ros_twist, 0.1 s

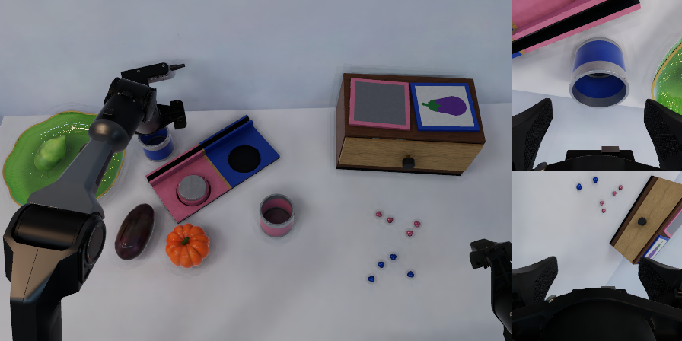R 193 -327 195, 66 -11 -74, 71 41 57, 98. L 546 221 88, 41 10 -91, -24 97 -1, 93. Camera 3 2 855, 49 1 -87, -1 -100 -2

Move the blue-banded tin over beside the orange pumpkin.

right_twist: {linear: {x: 0.000, y: 0.000, z: 0.000}, angular: {x: 0.00, y: 0.00, z: 0.00}}
right_gripper: {position: 0.099}
left_twist: {linear: {x: 0.003, y: -0.006, z: -0.043}, angular: {x: 0.00, y: 0.00, z: 0.00}}
left_gripper: {position: 0.093}
